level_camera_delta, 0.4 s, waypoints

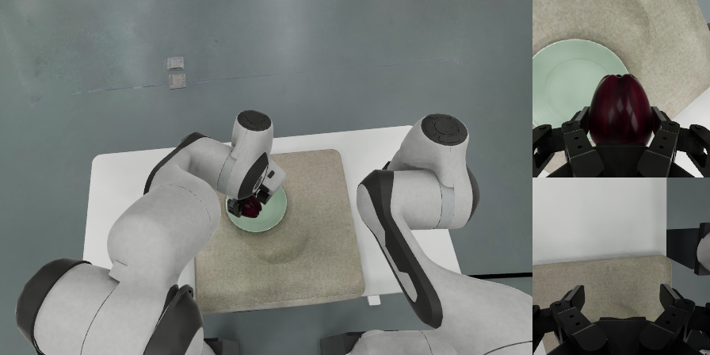R 265 848 304, 0 100 -3, 3 -3 -100, 85. L -74 981 362, -12 98 -18, -53 -22 -82, 64. Camera 1155, -2 91 41, 100 2 0

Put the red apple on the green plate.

L515564543496500500460
